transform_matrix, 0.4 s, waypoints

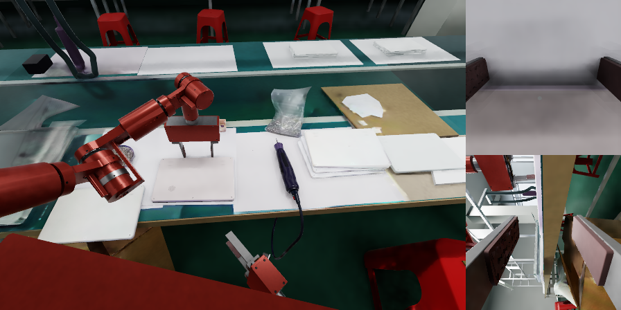R 332 60 -5, 64 77 0, 0 0 -100, 46. L 607 240 13, 9 3 -100, 23 -97 -1, 94. Base. Head 11 49. Camera 109 11 613, 65 13 -75, 20 -98 0
right matrix: 0.772 -0.003 0.636 0.332 -0.636 0.002 0.772 0.060 -0.003 -1.000 -0.001 -0.005; gripper: 0.046
left matrix: 0.970 0.227 0.085 0.607 0.225 -0.974 0.026 0.240 0.089 -0.006 -0.996 0.013; gripper: 0.094
base: 0.000 0.000 0.000
head: 0.191 0.850

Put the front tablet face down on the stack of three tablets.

right matrix: 0.770 -0.003 0.638 0.335 -0.638 0.000 0.770 0.067 -0.003 -1.000 -0.002 -0.004; gripper: 0.037
left matrix: 0.964 0.265 -0.018 0.567 0.266 -0.964 0.005 0.232 -0.016 -0.009 -1.000 0.013
head: 0.189 0.849
